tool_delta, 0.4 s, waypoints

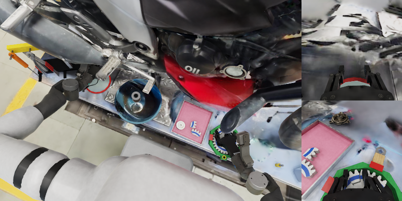R 330 872 125, -20 53 82, 97 0 24, 30. L -254 870 469, 30 59 75, 93 1 -38, 42. Camera 904, 0 95 30, 100 0 0

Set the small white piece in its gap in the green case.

R510499486501500500499 L500500500500500500501
